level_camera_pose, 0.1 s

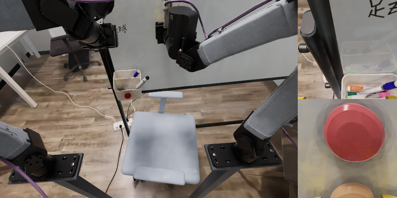R 53 228 567, -9 -1 100, 100 -1 9, 35. L -162 225 465, -8 56 82, 100 3 7, 48. Camera 1418, -4 75 66, 100 6 0
R513557392491499600600499509035 L460556366492556582600503507048

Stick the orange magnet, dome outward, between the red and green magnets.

R514557389491499600600499509048 L460556366493557582600503507049
